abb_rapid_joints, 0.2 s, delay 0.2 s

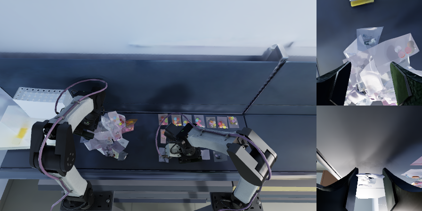R joints 48 105 59 -53 10 -45, 200 -166 17, 3 -23 -97, 100 7 1, 42. L joints -5 101 70 -66 -31 -93, 287 342 74, -6 52 -85, 100 -3 -9, 69. Camera -83 35 898, 53 -1 -85, 1 -100 2
T_ROB_R: MoveAbsJ [48.2,104.8,59.2,-53.1,9.8,-44.8], vmax, fine, tool0;
T_ROB_R: g_MoveTo 41.9;
T_ROB_L: MoveAbsJ [-5.2,100.8,69.7,-66.1,-30.9,-93.5], vmax, fine, tool0;
T_ROB_L: g_MoveTo 68.7;

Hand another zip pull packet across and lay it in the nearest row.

T_ROB_R: MoveAbsJ [48.2,104.3,58.7,-53.5,8.6,-43.9], vmax, fine, tool0;
T_ROB_R: g_MoveTo 40.6;
T_ROB_L: MoveAbsJ [-0.6,101.1,67.9,-63.5,-33.4,-89.6], vmax, fine, tool0;
T_ROB_L: g_MoveTo 69.7;
